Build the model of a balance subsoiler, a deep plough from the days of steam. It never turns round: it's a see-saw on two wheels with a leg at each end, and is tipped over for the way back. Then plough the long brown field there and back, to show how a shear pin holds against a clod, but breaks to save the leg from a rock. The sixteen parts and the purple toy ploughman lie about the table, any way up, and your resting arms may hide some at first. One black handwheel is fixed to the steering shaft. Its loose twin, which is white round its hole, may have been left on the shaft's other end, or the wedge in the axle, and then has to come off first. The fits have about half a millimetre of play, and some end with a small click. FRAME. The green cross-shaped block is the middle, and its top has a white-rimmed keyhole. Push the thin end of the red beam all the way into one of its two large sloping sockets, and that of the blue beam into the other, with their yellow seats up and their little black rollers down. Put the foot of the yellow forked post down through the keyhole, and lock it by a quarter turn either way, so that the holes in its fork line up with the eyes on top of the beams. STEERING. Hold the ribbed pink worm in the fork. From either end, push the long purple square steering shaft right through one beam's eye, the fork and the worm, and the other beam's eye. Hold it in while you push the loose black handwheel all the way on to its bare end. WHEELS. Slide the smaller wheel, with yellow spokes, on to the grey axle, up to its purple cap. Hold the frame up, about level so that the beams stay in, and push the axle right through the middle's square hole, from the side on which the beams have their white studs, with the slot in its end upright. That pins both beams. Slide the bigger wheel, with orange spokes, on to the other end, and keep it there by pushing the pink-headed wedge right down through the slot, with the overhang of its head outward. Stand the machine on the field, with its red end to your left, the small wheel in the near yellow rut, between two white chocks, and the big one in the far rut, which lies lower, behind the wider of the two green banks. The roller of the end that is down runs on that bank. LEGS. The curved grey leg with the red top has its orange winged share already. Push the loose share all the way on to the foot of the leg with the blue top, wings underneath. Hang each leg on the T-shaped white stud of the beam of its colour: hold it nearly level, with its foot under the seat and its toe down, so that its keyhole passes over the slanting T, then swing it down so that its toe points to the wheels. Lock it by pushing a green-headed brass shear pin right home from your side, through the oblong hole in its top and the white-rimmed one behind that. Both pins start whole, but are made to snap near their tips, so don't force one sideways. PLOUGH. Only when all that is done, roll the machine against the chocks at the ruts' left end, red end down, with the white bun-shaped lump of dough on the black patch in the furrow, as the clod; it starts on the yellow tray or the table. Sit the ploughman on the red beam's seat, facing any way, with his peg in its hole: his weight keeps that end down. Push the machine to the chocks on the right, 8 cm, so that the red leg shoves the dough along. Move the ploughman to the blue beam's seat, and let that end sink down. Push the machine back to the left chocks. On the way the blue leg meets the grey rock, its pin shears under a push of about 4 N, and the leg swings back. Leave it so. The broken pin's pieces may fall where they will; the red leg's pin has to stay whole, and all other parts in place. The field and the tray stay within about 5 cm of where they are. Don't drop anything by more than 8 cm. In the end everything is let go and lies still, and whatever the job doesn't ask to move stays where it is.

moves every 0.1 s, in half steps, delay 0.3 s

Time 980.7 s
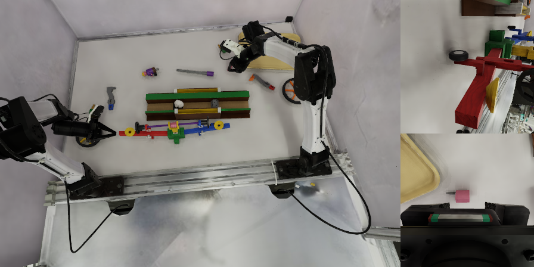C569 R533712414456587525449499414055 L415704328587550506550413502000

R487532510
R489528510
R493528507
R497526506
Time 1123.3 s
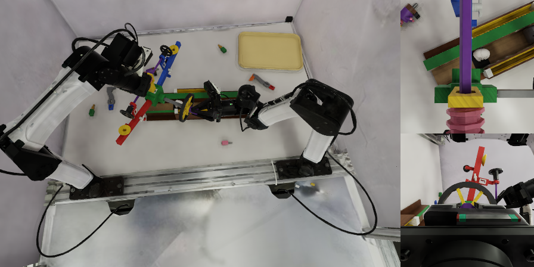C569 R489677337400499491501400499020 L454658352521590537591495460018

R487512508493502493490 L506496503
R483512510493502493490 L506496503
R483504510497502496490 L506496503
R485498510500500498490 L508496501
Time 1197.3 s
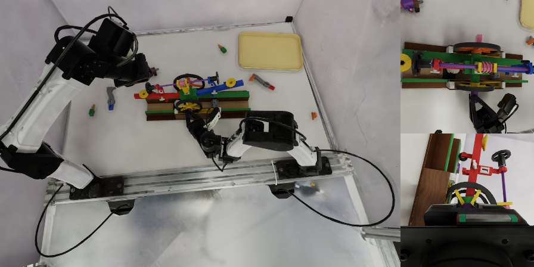C569 R483700349451506587482402497026 L458642353530584546593464506030

R524498471
R551488461497498496500
R573480456498498488500
R606466494498498472500
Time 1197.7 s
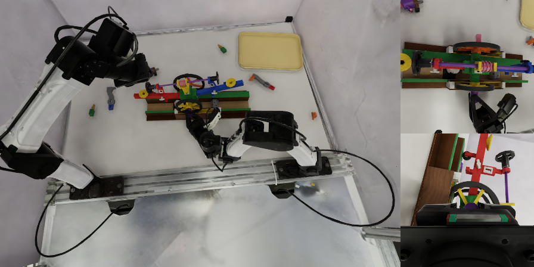C569 R484701348452507587480402497032 L458642353530584546593464506030

R630454535497502462500
R654464564494502454500
R663482573491502449500
R667524560484498440505
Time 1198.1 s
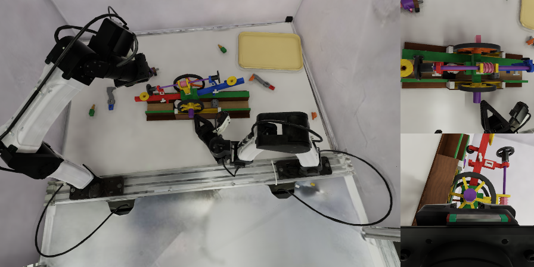C569 R495698343451511587472404497032 L458642353530584546593464506030

R665558542477494432505
R653564546471492431500
R647558555467490432500
R643558570453490432500
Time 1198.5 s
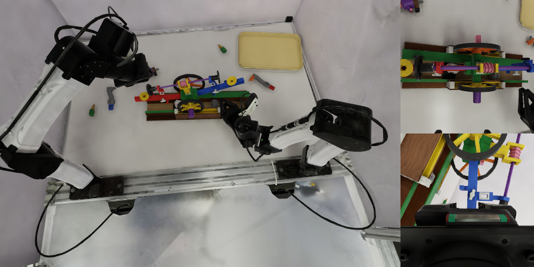C569 R525689357462523590451413502037 L458642353530584546593464506030

R641564570440486431500
R601548575421482440500
R567532576407480454500
R520536572395482468500
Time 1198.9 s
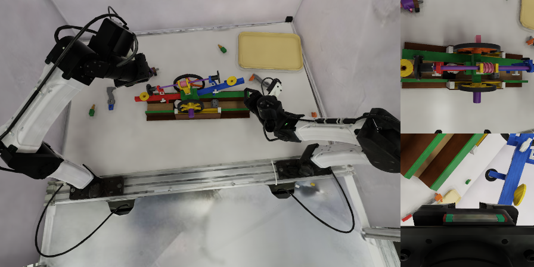C569 R547692368475542587432428515037 L458642353530584546593464506030

R498550561386490479500
R493578537387498485500
R498588518389504487500
R504588497405506486500
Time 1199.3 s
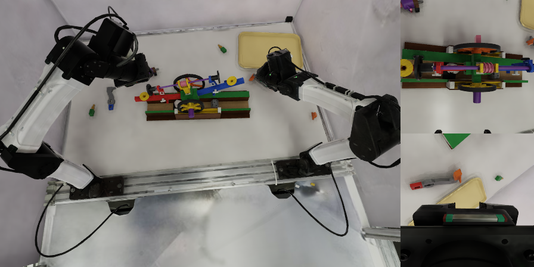C569 R559690389488573567419454535037 L458642353530584546593464506030

R507580489421504486500
R510568472446504491500
R514556468463504495500
R514536468478504499500
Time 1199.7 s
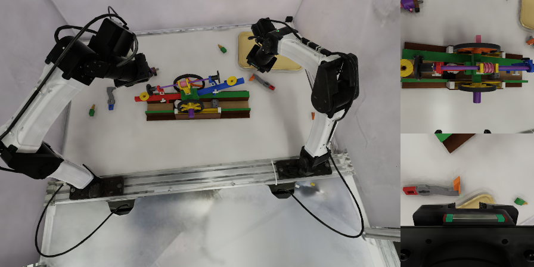C569 R555699400495595530416480550037 L458642353530584546593464506030

R510520481486504502500
R508518485488506504500
R508518487488506504500
R506518487488506504500
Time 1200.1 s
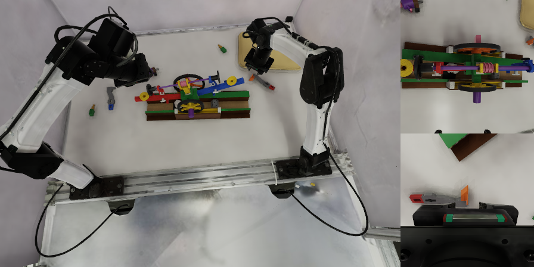C569 R556705399499599516415491552037 L458642353530584546593464506030

R506518487488506504500
R505516489490504503500
R505512493494504503500
R503506496
R502502498
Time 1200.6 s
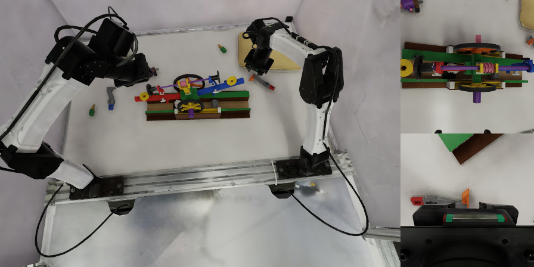C569 R556707397498599512415492552037 L458642353530584546593464506030

R499502496
hold
hold
hold
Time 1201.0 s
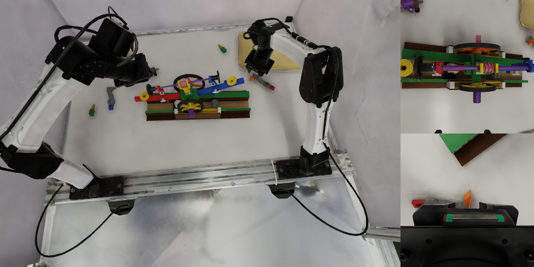C569 R556707397498599511415492553037 L458642353530584546593464506030

R501496504
R501496504
R501496504
R501504510502498498500
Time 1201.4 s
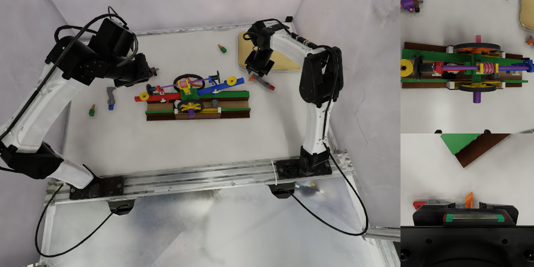C569 R556708396498599510416493553037 L458642353530584546593464506030

R504514514503496496500
R502526514501496496500
R500536514501496496500
R502536512
R501536508
R503530508
R503528508
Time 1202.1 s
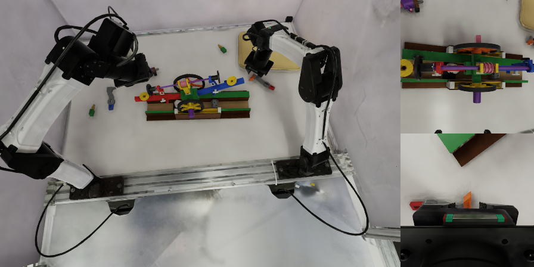C569 R556710397498599510416493553037 L458642353530584546593464506030

R503530508
R505532505
R505528505
R507524505500500498500
